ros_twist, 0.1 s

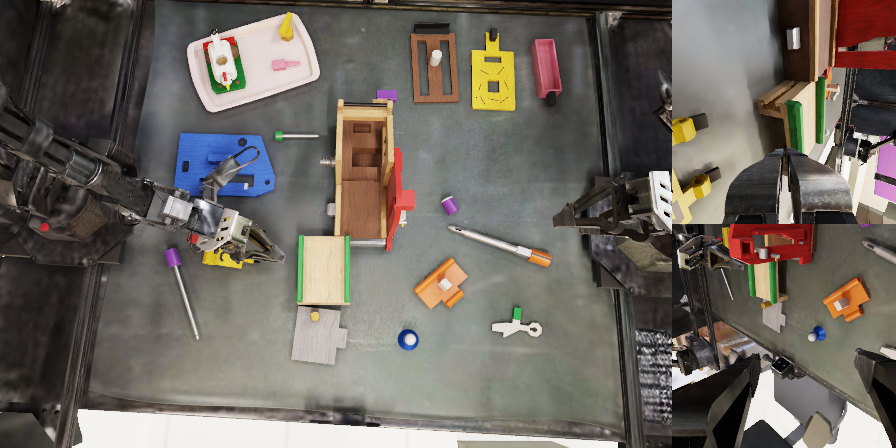R -50 -250 250, 1 70 -72, 6 -72 -70, 62. L -73 129 47, -17 -85 -51, -8 -50 86, 0. Camera -225 26 863, 25 2 -97, 5 -100 0

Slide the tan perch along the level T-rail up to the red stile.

right_twist: {linear: {x: -0.005, y: -0.001, z: 0.000}, angular: {x: 0.00, y: 0.00, z: 0.00}}
right_gripper: {position: 0.063}
left_twist: {linear: {x: 0.007, y: -0.027, z: -0.001}, angular: {x: -0.04, y: -0.05, z: 0.01}}
left_gripper: {position: 0.000}
